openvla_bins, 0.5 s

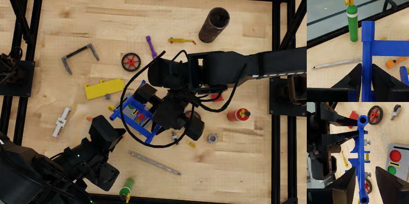R -82 79 529, 63 -35 69, -39 63 67, 23. L 8 74 576, -45 73 51, -82 -57 9, 10. Camera 756, 0 -12 -99

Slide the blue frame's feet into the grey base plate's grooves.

128 128 128 128 128 128 70 123 133 122 122 124 130 0
